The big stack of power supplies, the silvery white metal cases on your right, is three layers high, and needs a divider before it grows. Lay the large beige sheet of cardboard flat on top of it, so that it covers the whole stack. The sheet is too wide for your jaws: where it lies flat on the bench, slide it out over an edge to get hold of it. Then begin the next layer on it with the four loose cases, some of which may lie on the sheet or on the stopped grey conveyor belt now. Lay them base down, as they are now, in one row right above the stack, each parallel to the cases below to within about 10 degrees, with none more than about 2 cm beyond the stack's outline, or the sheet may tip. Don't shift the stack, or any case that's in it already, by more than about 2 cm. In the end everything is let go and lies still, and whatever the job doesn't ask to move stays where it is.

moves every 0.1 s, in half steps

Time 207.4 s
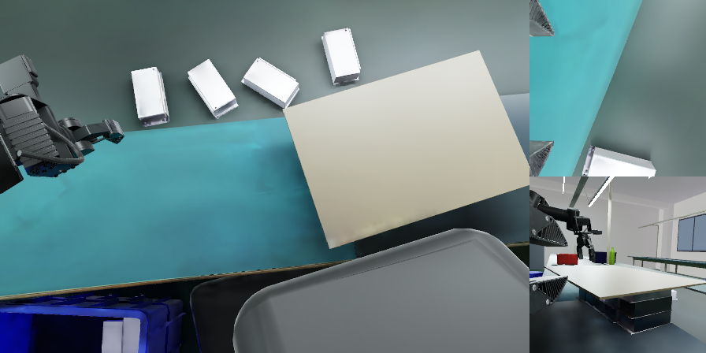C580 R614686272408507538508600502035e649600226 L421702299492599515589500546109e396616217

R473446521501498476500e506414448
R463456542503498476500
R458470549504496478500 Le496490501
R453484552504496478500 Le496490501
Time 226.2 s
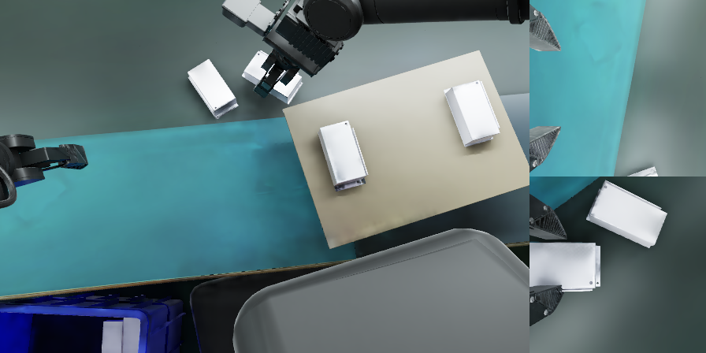C580 R503706339479597514555500584052e574591303 L423663283495598517596500528085e390587203

R483376515
R483376515
R487394514
R489414512
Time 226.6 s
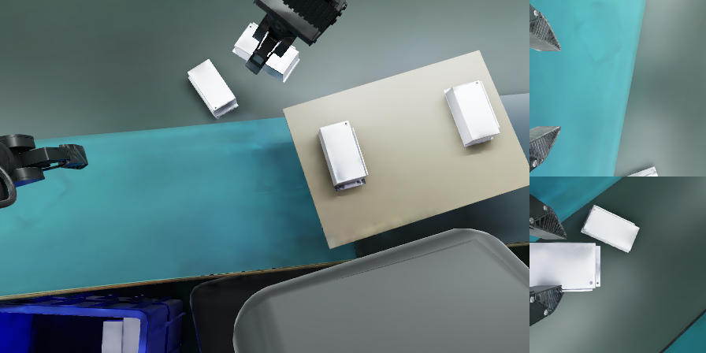C580 R501686341478597514555500584052e575580303 L423663283495598517596500528085e390587203

R496454507
R499482506
R502498500
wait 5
R524496491500506500490
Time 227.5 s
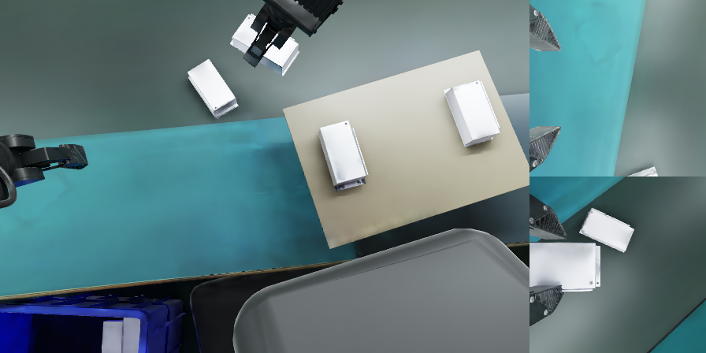C580 R501681341478596515556500583052e577577303 L423663283495598517596500528085e390587203

R549494479500512500490
R560494473500516500490
R561494471498516500490
R563496470498516500490
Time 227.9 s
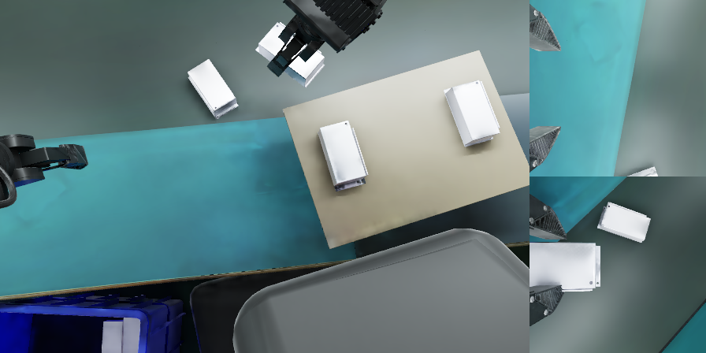C580 R513679336480597517565500576052e589576301 L423663283495598517596500528085e390587203

R563496472500516500490
R563496470500516500490
R563496470500516500490
R563496470500516502490
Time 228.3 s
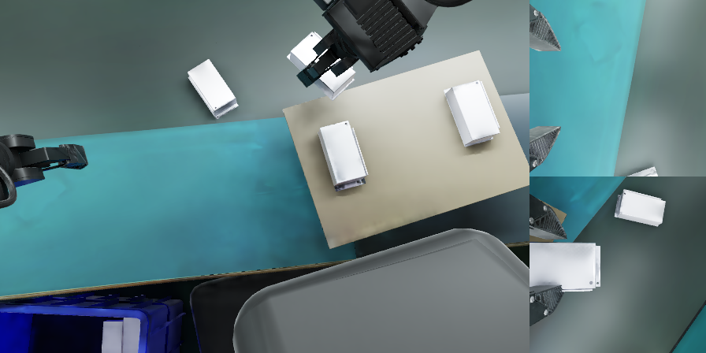C580 R524678331483597520572499569052e602576298 L423663283495598517596500528085e390587203

R563496470498516502490
R563496470498516500490
R561496469500516500490
R562496468500516500490
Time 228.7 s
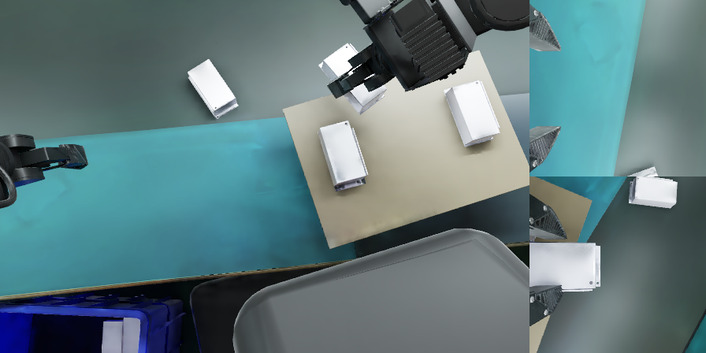C580 R538677325485597521581499559052e617577290 L423663283495598517596500528085e390587203

R563496470500516500490
R563494472500516500490
R563496470500516502490
R561496469500516502490
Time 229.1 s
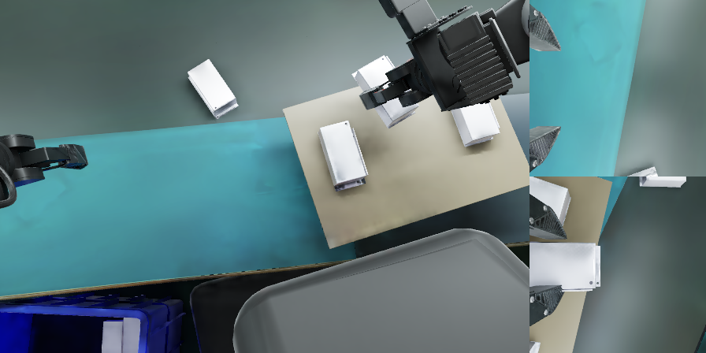C580 R549676319487596523586500551052e628579281 L423663283495598517596500528085e390587203

R563496470500518500490e552510443
R561496471500518500490
R561496471498516500490
R559508471498516502490
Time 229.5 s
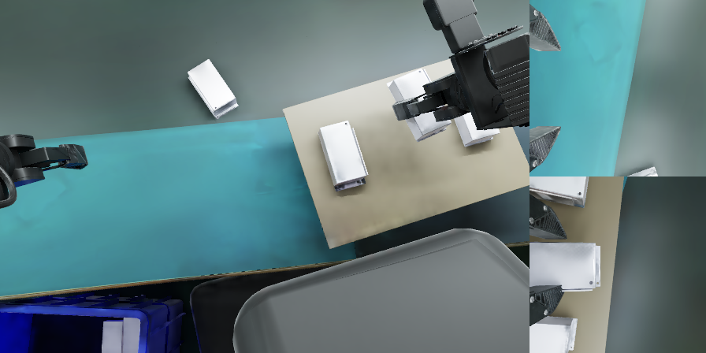C580 R562675314490597524592499540052e638582269 L423663283495598517596500528085e390587203

R557520473500516502490
R544542476500516500490
R531558480498516500490
R518558483496510499490
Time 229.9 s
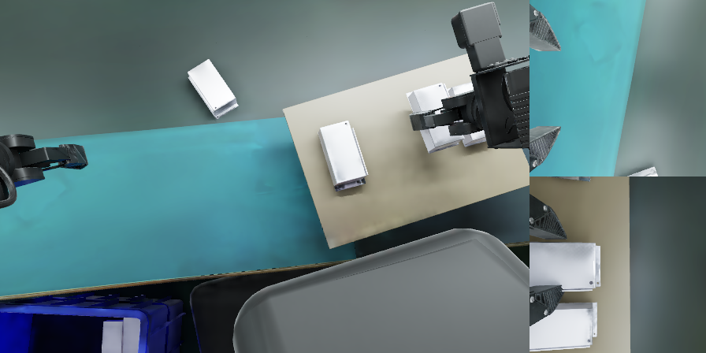C580 R572683310493596526596500528052e643587260 L423663283495598517596500528085e390587203

R509550487
R506544493
R506542493
R504528493498502500514
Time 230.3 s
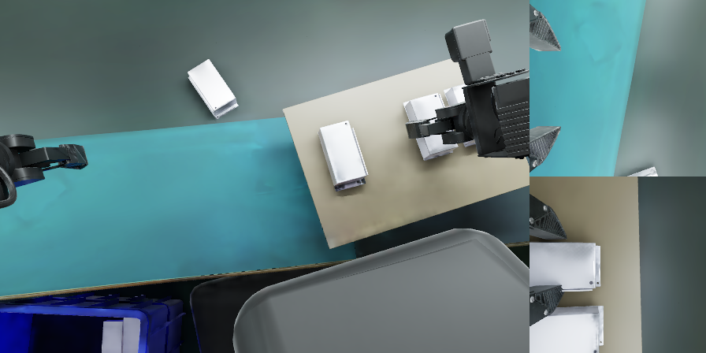C580 R573690309493596525596500527053e643588261 L423663283495598517596500528085e390587203

R499512494500502500511
R497504495500500500508
R499504496
R496470497
